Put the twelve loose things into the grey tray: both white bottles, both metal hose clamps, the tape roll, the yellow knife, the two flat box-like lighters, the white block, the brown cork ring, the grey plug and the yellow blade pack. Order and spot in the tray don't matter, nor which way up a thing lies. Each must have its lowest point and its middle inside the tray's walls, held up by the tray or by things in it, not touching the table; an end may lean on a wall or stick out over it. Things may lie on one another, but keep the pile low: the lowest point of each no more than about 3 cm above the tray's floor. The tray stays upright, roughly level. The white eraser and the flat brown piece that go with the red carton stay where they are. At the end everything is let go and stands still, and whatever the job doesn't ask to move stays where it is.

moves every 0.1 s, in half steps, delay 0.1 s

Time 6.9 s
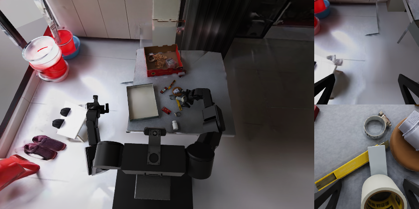C563 R557810423451586514528500596093e600752349 L405789406501562578600502497099e407784294

R512498501
R510496502500502498460
R508496502500502500460
R504496502502502502460
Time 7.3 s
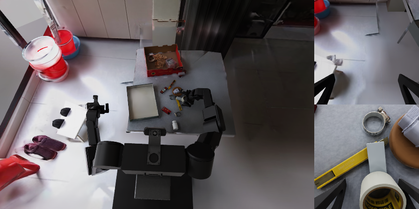C563 R558811423452587514529500596068e600752349 L405789406501562578600502497099e407784294

R498498502502500500460
R496498500500500500460
R498500500500500500460
R496500500500500502460
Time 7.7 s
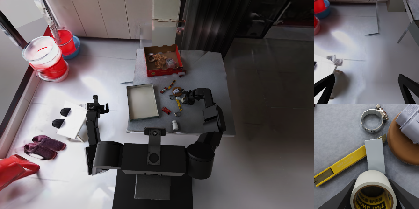C563 R559811424453587515530500595048e600752349 L405789406501562578600502497099e407784294

R496480498
R498462500
R498430504
R502412504
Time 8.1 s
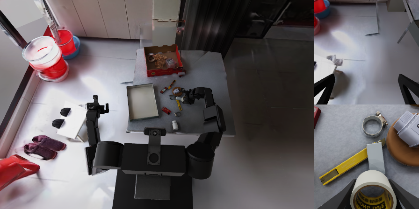C563 R558806423452587513530502595048e601752349 L405789406501562578600502497099e407784294

R504442506506500500490
R504478506e512486499
R500492504e506488502
R504494500
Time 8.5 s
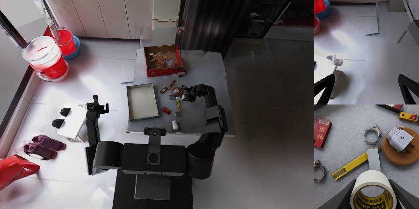C563 R559798423452586515531501595048e603751347 L405789406501562578600502497099e407784294

R500492504
R498492504
R500494502
hold
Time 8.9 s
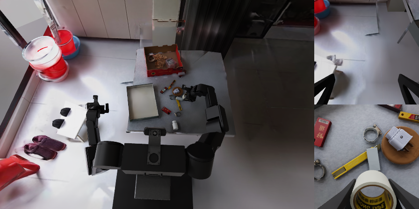C563 R559797424452587515531500595048e604750348 L405789406501562578600502497099e407784294

hold
hold
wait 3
R474490497
R448478494
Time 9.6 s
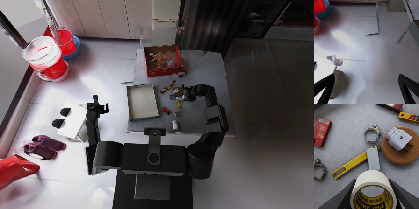C563 R559796424452587515531500595048e604750348 L405789406501562578600502497099e407784294

R427480487
R417490484500494502490
R409504478498492502490
R411508480
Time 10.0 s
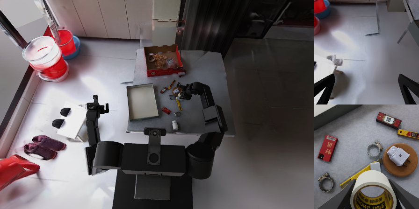C563 R548791424454587517532499595048e601752348 L405789406501562578600502497099e407784294

R413506480
R413508480
R413510480e470516509
R415510480e470510511
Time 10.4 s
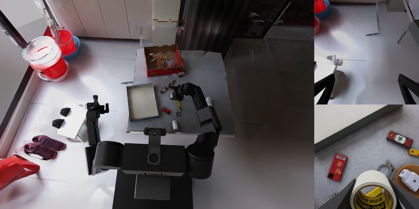C563 R533791421453587516532500595048e595756350 L405789406501562578600502497099e407784294

R421508480
R417500484
R411504480
R415510478
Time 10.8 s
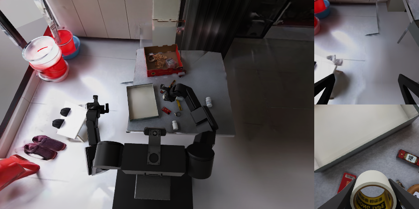C563 R519790420453587516531499595048e589757352 L405789406501562578600502497099e407784294

R417512478e463508514
R419508480e463504516
R421506482
R415496488
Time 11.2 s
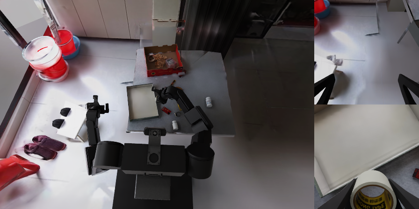C563 R505793416453587515531501595048e582759355 L405789406501562578600502497099e407784294

R415502484
R419510486
R435534487
R447548486e466508504
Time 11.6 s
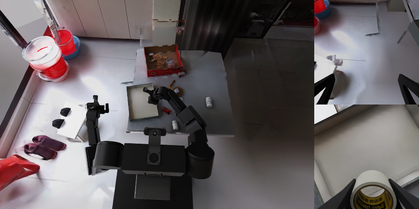C563 R490792415452586516530498596048e573761357 L405789406501562578600502497099e407784294

R476546491e482504501
R494548492
R496542498
R494546490
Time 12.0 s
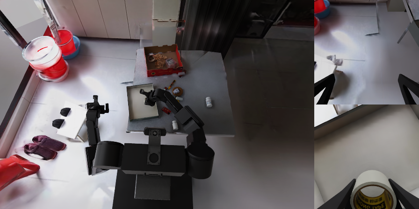C563 R486798415452586517530498595048e569761358 L405789406501562578600502497099e407784294

R491544488
R491536488
R492530490
R494528490
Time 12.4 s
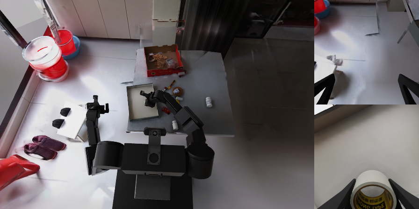C563 R486803415452586517530498595048e569762357 L405789406501562578600502497099e407784294

R491530488
R491528488
R491526488
R492524490
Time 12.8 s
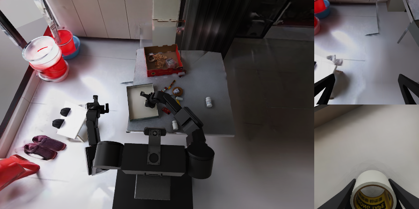C563 R486806415452586517530498595048e569762357 L405789406501562578600502497099e407784294

R492520490498500500515
R491516488498500500515
R491514488496500500514
R492512490
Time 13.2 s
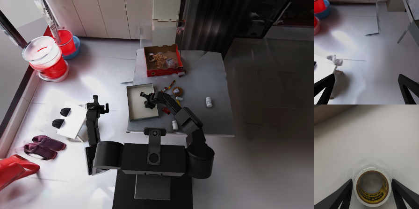C563 R486807415452586517530498595060e568762357 L405789406501562578600502497099e407784294

R492510490
R494510492
R498508496
hold
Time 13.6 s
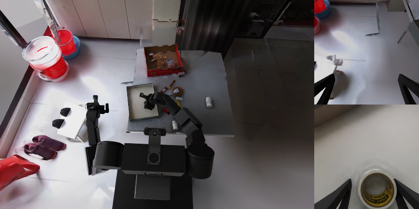C563 R485808414452586515530500595062e568763356 L405789406501562578600502497099e407784294

hold
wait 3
R504466502
R508434504
R518414505504504502500
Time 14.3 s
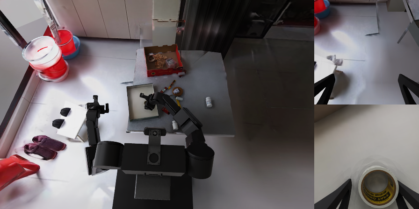C563 R486808412454588513530502595062e568763356 L405789406501562578600502497099e407784294

R536418502506508500500
R558440497506512498500
R568464491504514496500
R563486477500514496500
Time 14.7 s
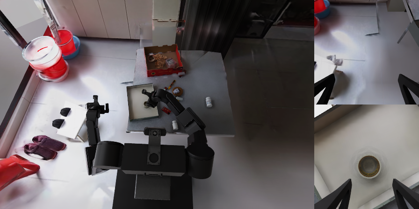C563 R493796412458589517537500593062e574763355 L405789406501562578600502497099e407784294

R561498469498514494500e559502473
R561498471498514496500e563492477
R569500477500512490500
R561500479500512492500
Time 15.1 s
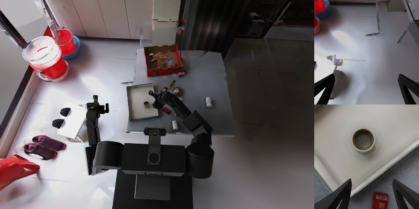C563 R506796408464591519549501587062e584764349 L405789406501562578600502497099e407784294

R547502476500510496500
R541500482500508496500e548480490
R530494495e542466506
R530494495502500494500
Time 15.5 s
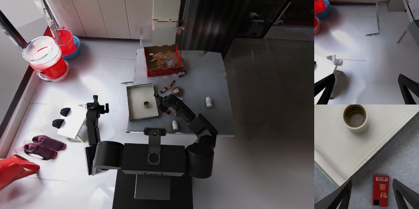C563 R515799403469593519556502583062e591764345 L405789406501562578600502497099e407784294

R522488497502502498500
R518488495502502500500
R522492497500504498500e528470507
R522494497e531464511
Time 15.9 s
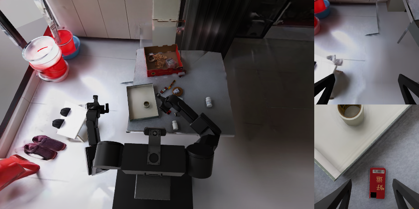C563 R518798403470593520558502581062e595761345 L405789406501562578600502497099e407784294

R524494497504500494500
R518488499
R514490495502500498500
R512492497e516476507
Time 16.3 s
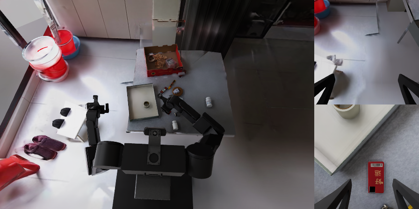C563 R521799402472594520560501580062e598758346 L405789406501562578600502497099e407784294

R506492500e514476509
R508490502
R504488506
R504490504
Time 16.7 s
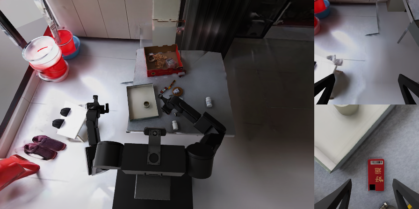C563 R522799401473594519560501580062e600756346 L405789406501562578600502497099e407784294

R504490504
R504490504
R502494502
R500498500
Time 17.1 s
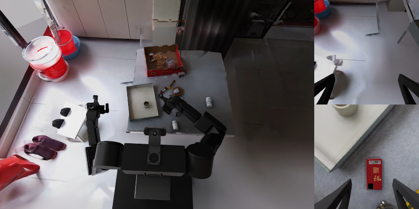C563 R522798402473594520560500580062e600755346 L405789406501562578600502497099e407784294

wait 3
R502522500
R502540500
R506544496
R508548496
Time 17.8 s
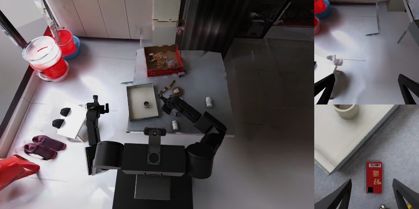C563 R521799402471593522559499581062e600755347 L405789406501562578600502497099e407784294

R504548494e498504500
R504544494e498502500
R508536496
R508526502
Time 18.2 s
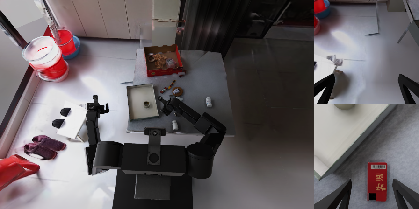C563 R521806402472593521559499581062e600756346 L405789406501562578600502497099e407784294

R506526500
R506526498
R504524496
R502522494
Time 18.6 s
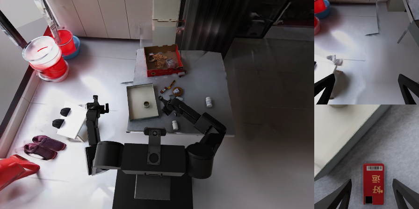C563 R522808403472593522559499581062e600756346 L405789406501562578600502497099e407784294

R502522494
R502524492
R502524492
R500520492
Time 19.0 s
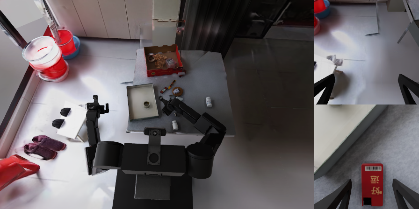C563 R523809403472593522559499581062e600756346 L405789406501562578600502497099e407784294

R500518492
R500516494
R500516494
R502516494
R498512494
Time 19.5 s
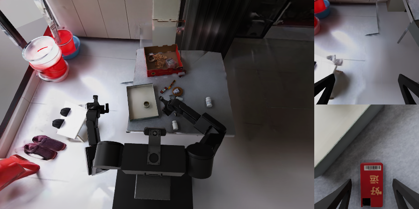C563 R523810403473594522560499580062e600756346 L405789406501562578600502497099e407784294

R496506496
R496502498
R496500498
R496500498500500502460
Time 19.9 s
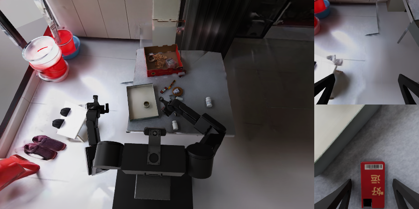C563 R524811402473594521560499580062e600757346 L405789406501562578600502497099e407784294

R496500498500500502460
R498502498500500500460
R498500500500500500468
R498500500500500500468
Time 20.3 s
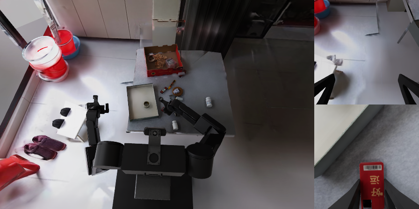C563 R523811402472594521559499580033e599757346 L405789406501562578600502497099e407784294

R498500500500500500468
R498480500
R498460500
R480428501
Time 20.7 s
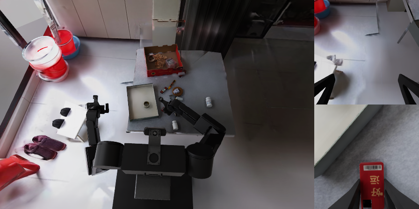C563 R523811401474594520560500580033e599757346 L405789406501562578600502497099e407784294

R458402504
R463414516508498506490
R473446515508496508490
R498480508
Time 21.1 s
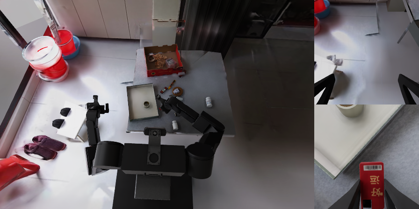C563 R518800400474595519560500580033e597755348 L405789406501562578600502497099e407784294

R504486508
R504486508
R504486508
R504488506
R504490506
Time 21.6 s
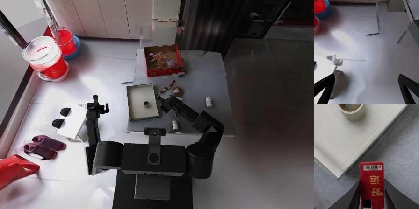C563 R517800400473594519560501580033e597755349 L405789406501562578600502497099e407784294

R504492506
R502494504
R502496502
hold
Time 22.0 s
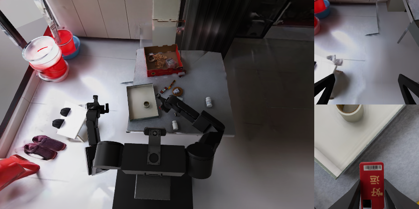C563 R518799401473594520560500580033e597755349 L405789406501562578600502497099e407784294

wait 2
R483490519500512500490
R466478536500522500490
R442474547502524502490
R436480549502526502490e432488551
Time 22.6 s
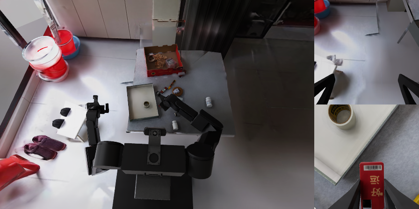C563 R515795405475594523568500573033e594754352 L405789406501562578600502497099e407784294

R446496546498528500490e436482549
R450504546498526496490
R444514543498528498490
R440516539498526498490
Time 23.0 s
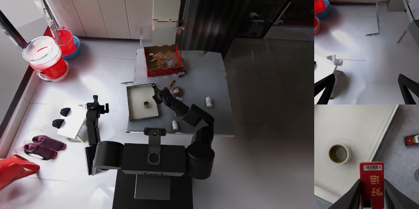C563 R506791416479593529583501556033e581752360 L405789406501562578600502497099e407784294

R446514541498528496490e420480536
R450510546498530496490e418472538
R452516546498526494490
R450526542498528496490
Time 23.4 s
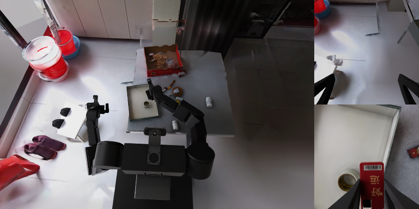C563 R495792425486594532593501537033e565750366 L405789406501562578600502497099e407784294

R461548532498524496490
R473556523498516496490
R493546514496512498490
R502546502494508498490
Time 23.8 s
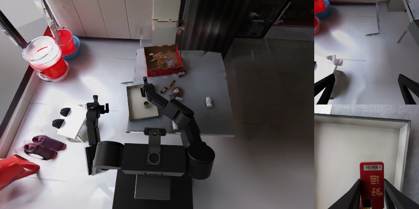C563 R488797432491593535597500525033e551749368 L405789406501562578600502497099e407784294

R500544496e486504499
R493548488e486506497
R496542490
R493536488
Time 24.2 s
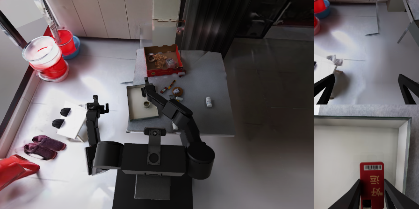C563 R489802434491593535598501521033e550749368 L405789406501562578600502497099e407784294

R493536484
R491538482
R491536484
R491532482
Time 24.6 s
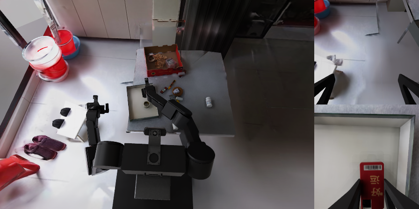C563 R489805435492593535598501521033e549749368 L405789406501562578600502497099e407784294

R491528484
R491526486
R491524484496500498515
R491522484496500498515
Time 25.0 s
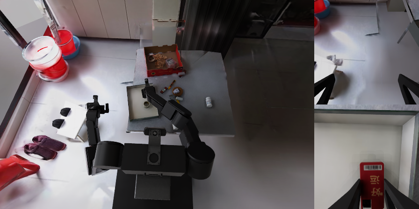C563 R489807435492593535598500521033e548750368 L405789406501562578600502497099e407784294

R491520484496498498513
R493520484
R493520484
R493520486
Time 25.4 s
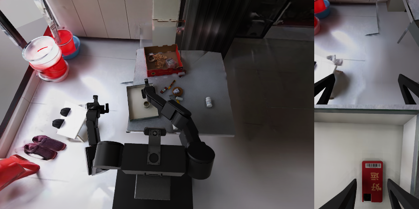C563 R489807435492593535598501521046e548750367 L405789406501562578600502497099e407784294

R493516488
R496510492
R500504498
hold
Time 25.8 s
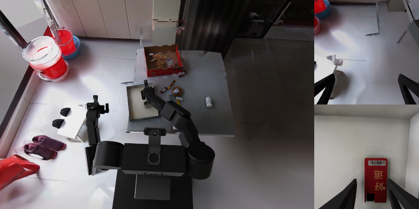C563 R488809433492594533598500522046e547751367 L405789406501562578600502497099e407784294

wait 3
R502466502
R506430504
R517410515506500502500
R538402532510502502500
R561432531508504502500
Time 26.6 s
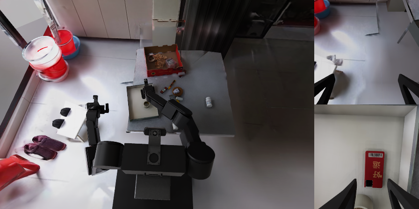C563 R489801431493595530598500521046e550749368 L405789406501562578600502497099e407784294

R571458527506506502500
R575478521504508502511
R571482521504508502511
R569486519504506502517
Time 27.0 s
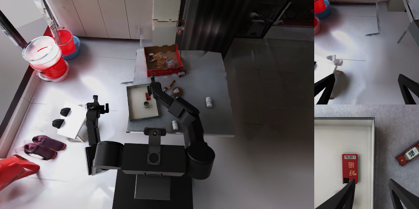C563 R502796435495594532598499518053e561746369 L405789406501562578600502497099e407784294

R571488521502506502512
R577488523502508504517e556484495
R579490522502508504512e556484495
R583490524504508498517
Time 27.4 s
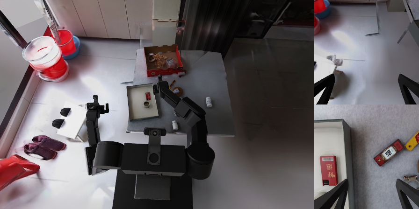C563 R515797437495595532599501514075e570746368 L405789406501562578600502497099e407784294

R575488525504508500512
R571486523504506502517
R579486524504508502512
R559486519502508502507
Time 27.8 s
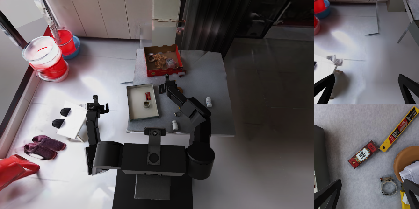C563 R527798440496594533599500512096e577745366 L405789406501562578600502497099e407784294

R549486518502508502500
R545488518502506502500
R549488518502506502500
R549486516502508500500
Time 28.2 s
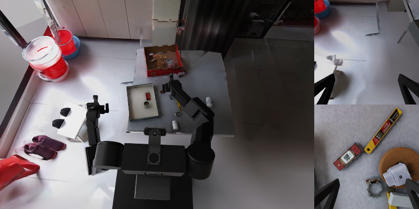C563 R534799441497594533600500510100e582744365 L405789406501562578600502497099e407784294

R543486516504506500500
R531484517
R533484515502506502500
R537486514502508502500
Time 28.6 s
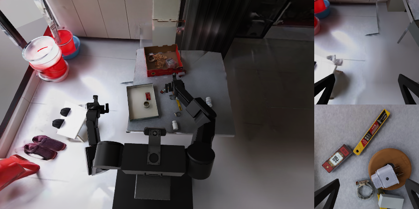C563 R539799442497594533600500509100e584744364 L405789406501562578600502497099e407784294

R535484514502506502500
R531484515
R531484515504506500500
R531482515504506500500
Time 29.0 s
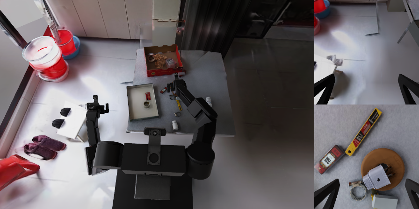C563 R543800443498595532600500507100e586744363 L405789406501562578600502497099e407784294

R525480513
R521480513
R517480513
R515480513
